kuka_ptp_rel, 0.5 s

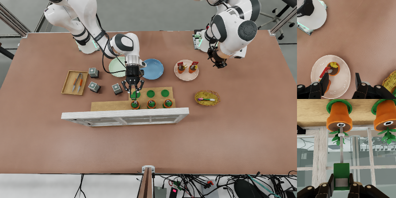R joints 37 20 14 -119 -112 128 -42, 556 -74 240, 95 3 -33, -3 100 1, 30. L joints 64 -64 -69 -137 -44 83 -96, 328 420 242, -29 11 -95, 83 53 -19, 54. Camera 823 26 935, -33 -2 -94, 0 100 -2

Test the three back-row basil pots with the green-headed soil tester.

R: PTP_REL {A1 0.09, A2 1.44, A3 0.01, A4 0.18, A5 -1.01, A6 -0.68, A7 1.30}
R: GRIP(17.6)
L: GRIP(54.1)
